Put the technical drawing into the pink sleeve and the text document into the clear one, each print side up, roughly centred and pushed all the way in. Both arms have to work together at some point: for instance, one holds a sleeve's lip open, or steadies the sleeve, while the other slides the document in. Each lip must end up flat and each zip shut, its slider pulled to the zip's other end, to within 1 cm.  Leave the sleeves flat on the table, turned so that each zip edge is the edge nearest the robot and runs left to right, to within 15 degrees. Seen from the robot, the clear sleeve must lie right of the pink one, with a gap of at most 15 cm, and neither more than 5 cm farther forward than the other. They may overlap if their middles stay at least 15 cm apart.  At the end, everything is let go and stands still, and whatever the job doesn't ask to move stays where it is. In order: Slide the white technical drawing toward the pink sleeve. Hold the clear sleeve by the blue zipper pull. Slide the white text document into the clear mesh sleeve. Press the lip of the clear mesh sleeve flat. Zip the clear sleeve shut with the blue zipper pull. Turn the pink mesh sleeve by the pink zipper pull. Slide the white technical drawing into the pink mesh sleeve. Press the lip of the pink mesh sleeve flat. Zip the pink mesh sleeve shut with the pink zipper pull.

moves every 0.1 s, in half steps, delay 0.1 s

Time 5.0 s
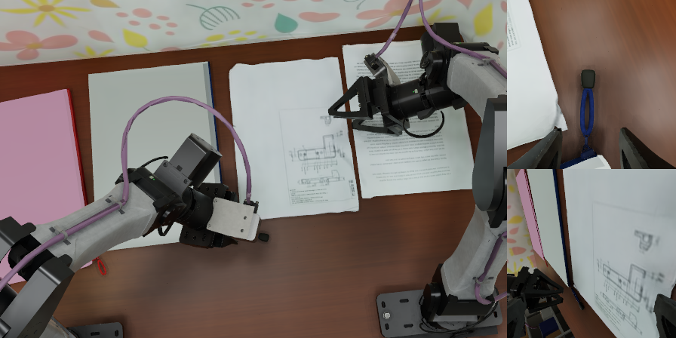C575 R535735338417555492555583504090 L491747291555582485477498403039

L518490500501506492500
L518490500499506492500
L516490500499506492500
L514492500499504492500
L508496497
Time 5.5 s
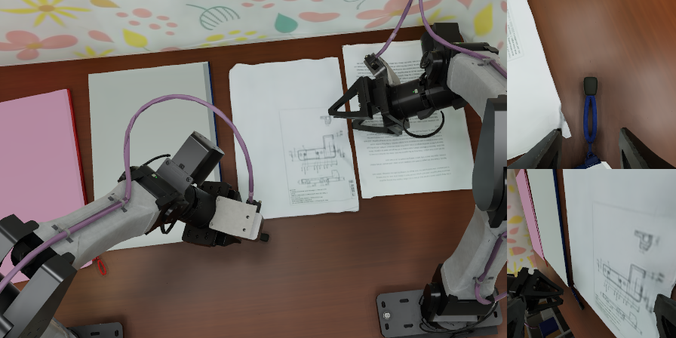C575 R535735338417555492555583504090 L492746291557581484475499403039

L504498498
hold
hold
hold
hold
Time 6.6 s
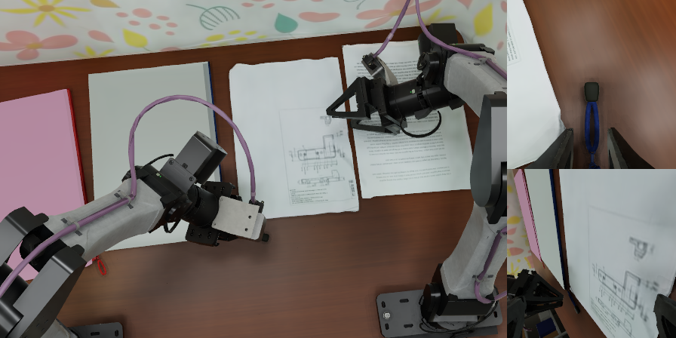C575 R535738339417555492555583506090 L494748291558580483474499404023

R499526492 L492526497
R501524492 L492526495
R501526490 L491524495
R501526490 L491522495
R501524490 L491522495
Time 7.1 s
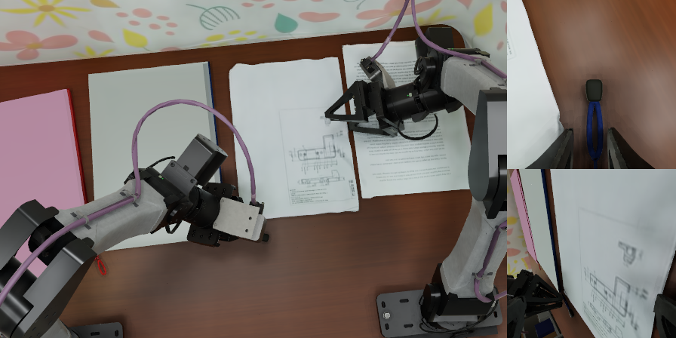C575 R534741339417555492555583506090 L494751291558580484473500404023

R501522488 L491520493
R501518488 L491516495
R501514490 L491512493
R501512490 L491510493
R501512490 L491510493
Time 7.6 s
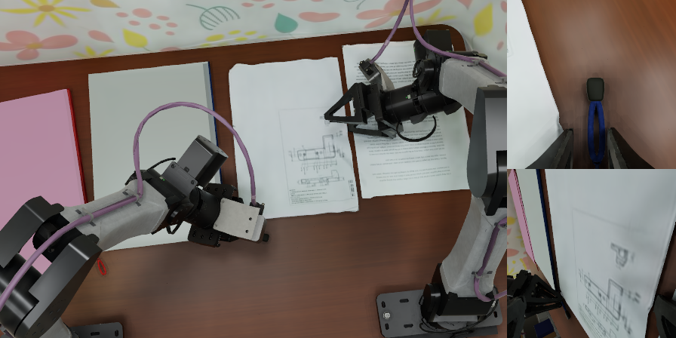C575 R534743339417555492555583506090 L494753292559579484473500404023

R501512490 L489510493
R501512490 L491510493
R501512490 L494506495
R501512490 L492506495
R503512490 L492506495
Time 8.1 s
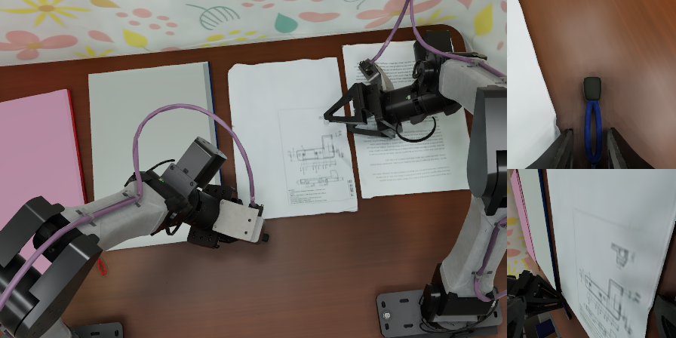C575 R534743339416554493554584506089 L494753291559579484473500404023

R503512490496498496500 L492506495
R505512491496498496500 L492506495497498506477
R505512492496498496500 L492506495497498506477
R505512491496498496500 L492506497497498506490
R505512491496498496500 L492506497497498506490
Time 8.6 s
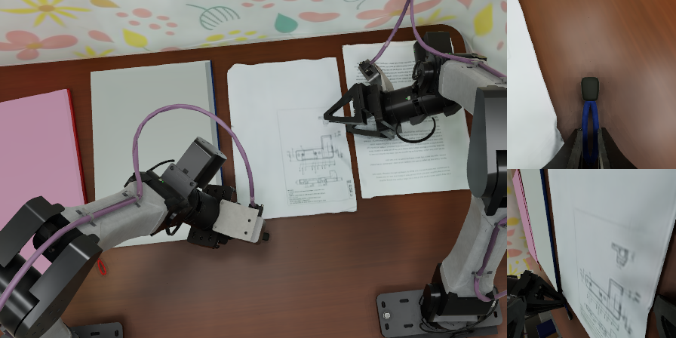C575 R534743339416553493553585506089 L494753291559579484473500404010

R505512491496498496500 L492506497497498506490
R505512491496498496500 L492506497
R505512491496498496500 L494506499
R505512491496498496500 L494504499
R505512491496498496500 L494504499
R505512491496498496500 L496504500
R505512491496498496500 L496504498
R505512491497498494500 L496504498
R505512491496498496500 L496504498
R505512491496498496500 L494496499
R505512491496498496500 L494486499
R505512491496498496500 L492468499
R505512491496498496500 L492448499498500502490
R501512492496498496500 L492436503
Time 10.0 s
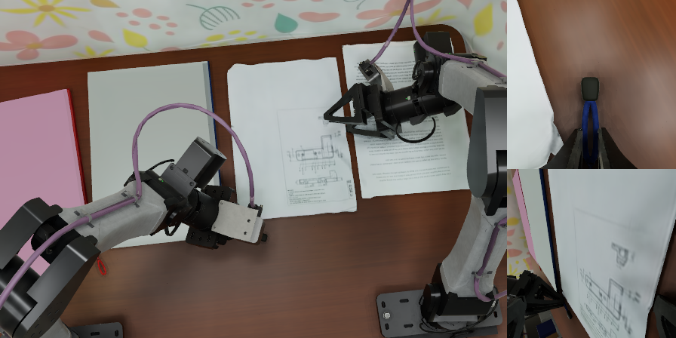C575 R534743339416553493553585506089 L491753289555581482474496404010

R499510490496498496500 L499424512501504494490
R491510491497498494500 L508430519505504489490
R485508490496498496500 L512442519506504487490
R475508489497498494500 L515456514506504487490
R469506490499498494500 L520460516508504485490
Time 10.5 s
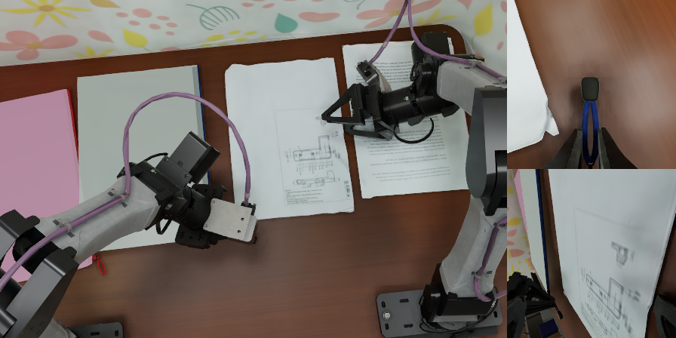C575 R532743338415552492552585505089 L488748288551583479474492404010

R465508492499500492500 L524460521510504483490
R462506494499500492500 L526460523510502483490
R464506496499500492500 L528458523510502481490
R464506498501500492500 L526462521510502483490
R464508498501502490500 L521472514506502485490
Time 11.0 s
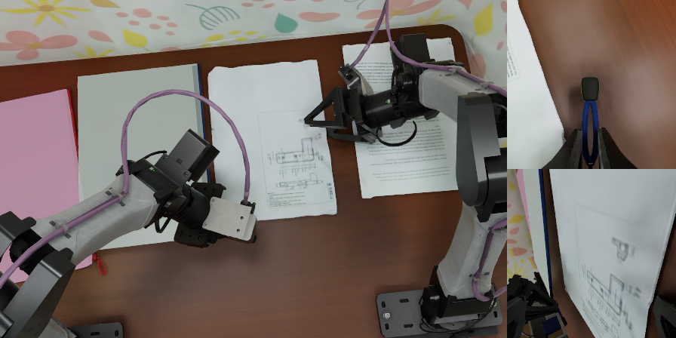C575 R525743336415551490551586505089 L489746290552583480474493404010

R464508498501502490500 L515482508505502489490
R464508500501502490500 L511492505503502492490
R464506500501502490500 L508496503
R466508500501502490500 L504498502
R470508501501504490500
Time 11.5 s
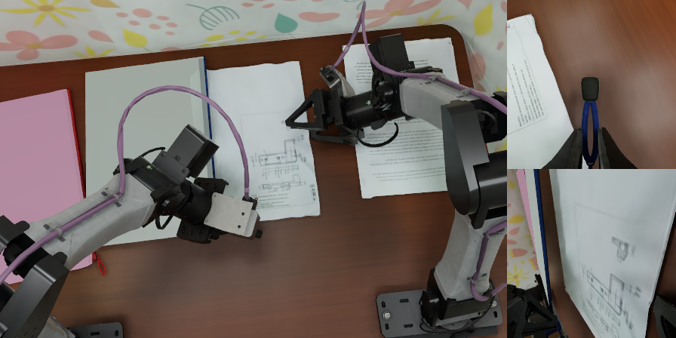C575 R516743335415552489551586505089 L491743291557580481472497404010

R478508500501504492500
R484508500501504492500
R484506500501502492500
R482508498501502492500
R482508496501502492500
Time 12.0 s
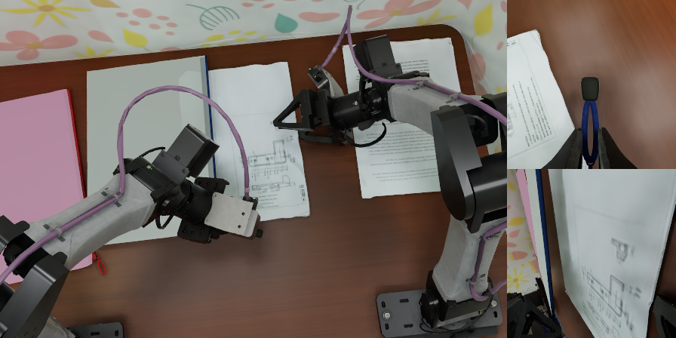C575 R512743335415552490552585505089 L491743291557580481472497404010

R486508496499502492500
R490508497499502492500
R494508497499502492500
R496508496499502492500
R500508496499502492500
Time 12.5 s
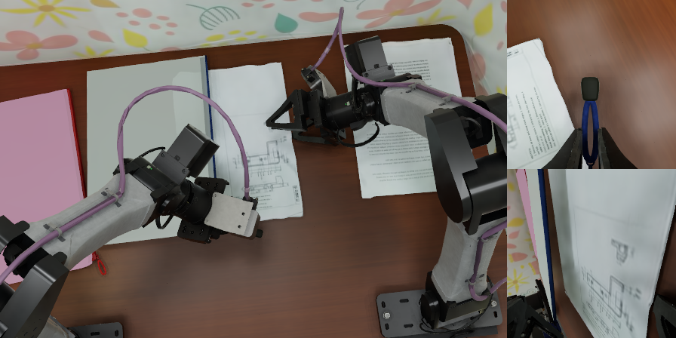C575 R509743335415552490552585505089 L491743291557580481472497404010

R500508496499500492500
R503508494499500492500
R503508494499500492500
R502508496501500492500
R502508496501500492500
R498508496501500492500
R494508495501498492500
R487506492501498492500
R479506492499496492500
R469504490499498494500
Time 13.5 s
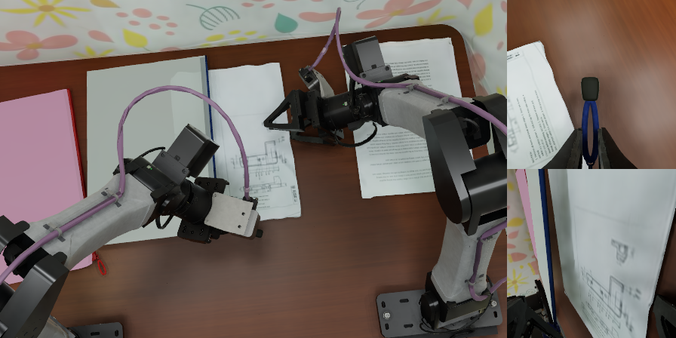C575 R508743335416553490552585506089 L491743291557580481472497404010

R464504494499498494500
R462504496499500494500
R462506496499502494500
R460506497499502494500
R460506497498504496500
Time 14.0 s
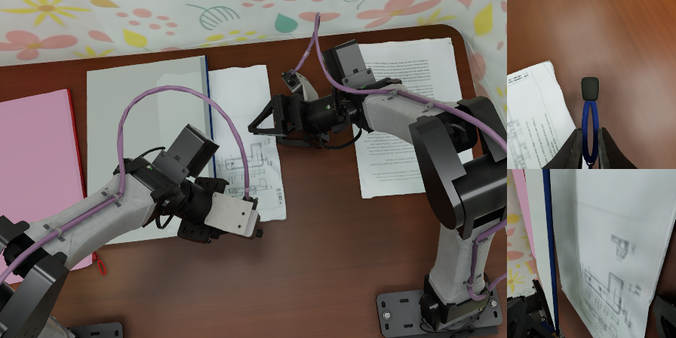C575 R501743333417554488554584507089 L491743291557580481472497404010

R460506499
R460506499
R460506499
R458506499
R456506499
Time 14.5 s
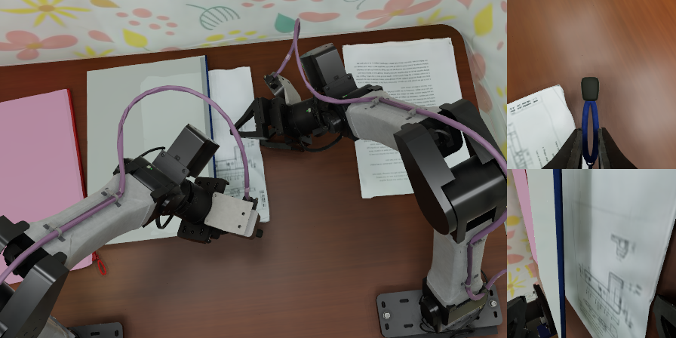C575 R493743332417555489554584507089 L491743291557580481472497404010

R456506499
R458506499
R462506500
R470506501
R474506501
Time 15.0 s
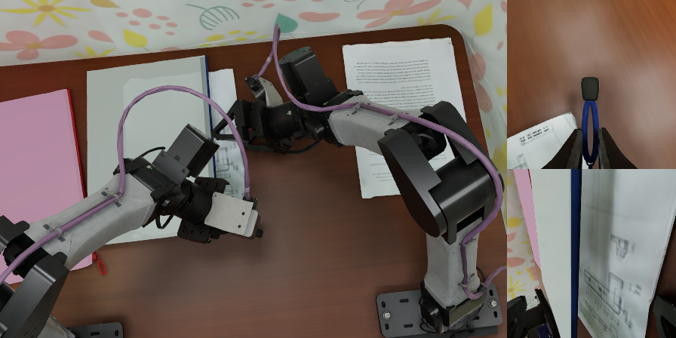C575 R485743331417555489554584507089 L491743291557580481472497404010

R478506502
R478506500
R478506500
R482506500
R482506500
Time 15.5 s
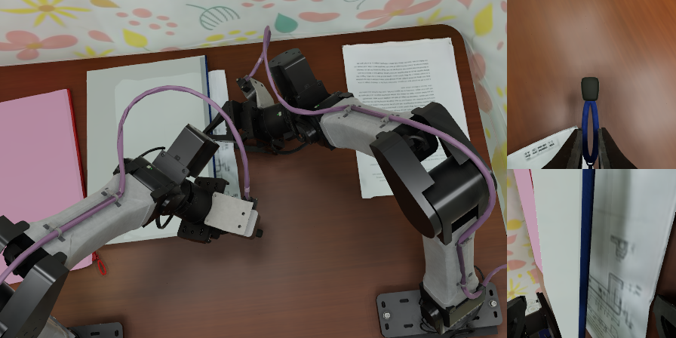C575 R482743330417555489554584507089 L491743291557580481472497404010

R482506500
R486506500
R490506501
R494508501
R494508501
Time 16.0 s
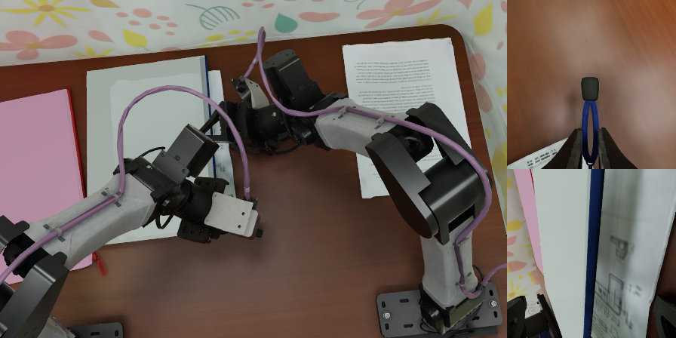C575 R480743330417555490555584506089 L491743291557580481472497404010

R494506499
R494506499
R494508499
R496508500
R496506500
R498506500
R498508500
R504506500
R510504501
R518488502
R524474503
R526450501 L512502501
R526424503498498496500 L522502502
